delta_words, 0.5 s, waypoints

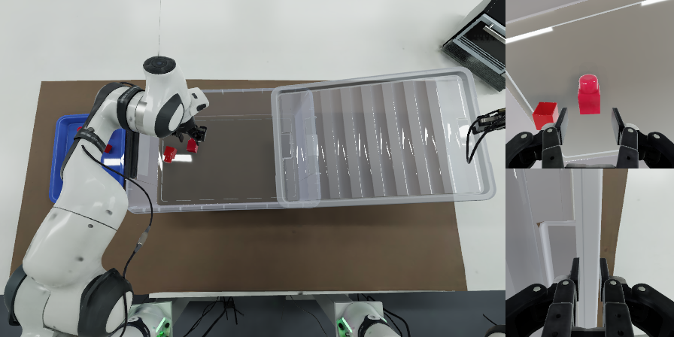R 638 620 217, 12 99 0, 99 -12 5, 21. L -215 809 239, -4 97 -22, 98 0 -20, 56. Camera 879, 1 99 17, 100 -1 0

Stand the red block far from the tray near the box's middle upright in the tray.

R right 0 close 21 L left 1 down 49 tipaway 0 open 1
